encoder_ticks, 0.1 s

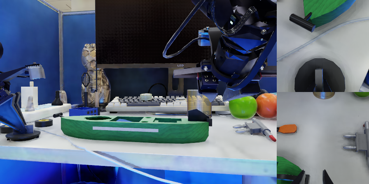R joints 36 85 39 6 35 26, 359 -165 83, 81 -9 -57, -11 -99 1, 21. L joints 0 108 69 -36 32 68, 388 218 26, 19 -54 -82, -94 -34 0, 8. Camera -33 -16 111, 100 0 -4, 0 -100 0
2461,3020,2491,2116,2441,2343,21,2047,3282,2839,1641,2413,2819,8

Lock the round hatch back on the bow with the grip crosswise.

2402,2983,2408,2206,2417,2301,21,2047,3282,2838,1641,2413,2819,0
